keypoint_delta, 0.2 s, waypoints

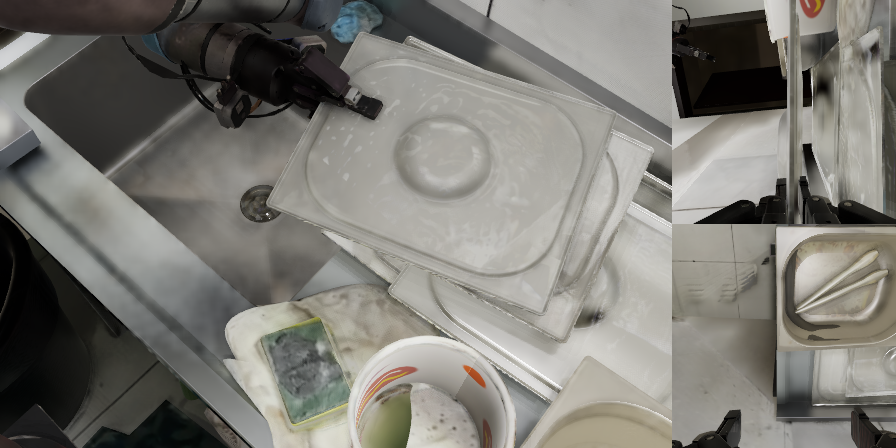R 397 343 -64, 30 89 35, -75 0 66, 88. L 38 653 513, 86 -6 -50, 10 99 6, 11. Camera 758, 0 88 48, 100 0 0

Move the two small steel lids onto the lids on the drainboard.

L499497500499488498501510500
